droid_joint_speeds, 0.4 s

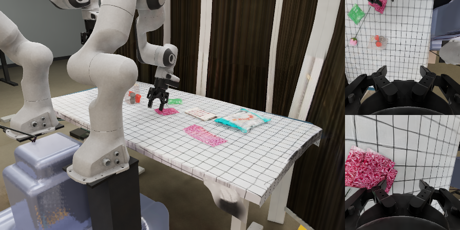R joints 10 29 10 -118 3 123 62, 451 -60 34, -41 -1 -91, -91 0 41, 85. L joints 1 -41 -1 -152 -1 113 46, 340 249 314, 3 0 -100, -100 0 -3, 85. Camera -533 -980 524, 72 59 -37, 63 -77 0

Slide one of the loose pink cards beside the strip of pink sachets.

[-0.04, -0.03, -0.02, -0.19, 0.00, 0.15, -0.06, 0.00, -0.09, 0.28, -0.13, 0.08, -0.08, 0.07, -0.16, 0.00]
